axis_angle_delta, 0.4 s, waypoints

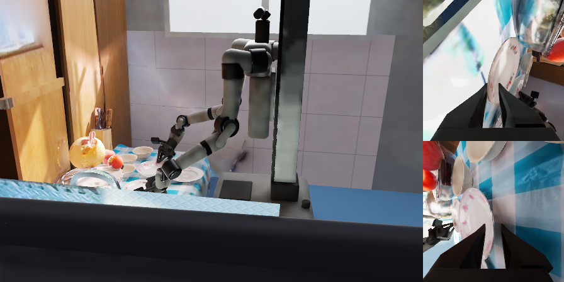R 531 -79 28, 43 61 -67, -2 -73 -68, 30. L 488 244 20, 59 -52 -61, 46 -41 79, 21. Base. Camera -12 1772 842, 14 -93 -34, -99 -15 0

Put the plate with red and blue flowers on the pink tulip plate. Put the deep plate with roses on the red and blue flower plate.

right position: 0.0 0.0 0.0; gripper: 0.0
left position: 0.2 -0.1 0.1; rotation: -0.94 0.34 -0.09 0.3; gripper: 0.0
base: 0.0 0.0 0.0
